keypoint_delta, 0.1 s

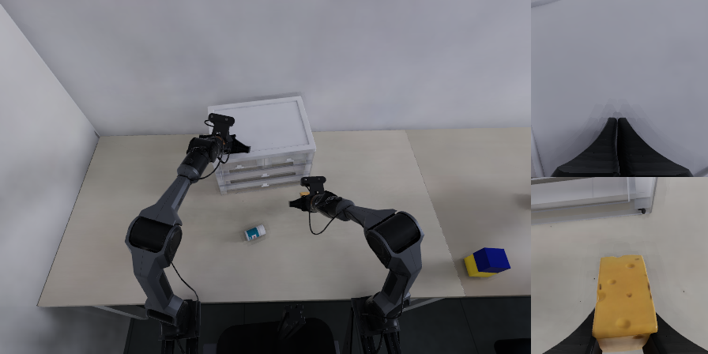R 143 963 476, -14 87 47, 99 11 9, 24. L -118 774 608, 21 70 68, 96 0 -30, 0. Camera 1018, -1 85 52, 100 1 0

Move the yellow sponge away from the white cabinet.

R512508468495492504446488507 L501504501498506495498505495
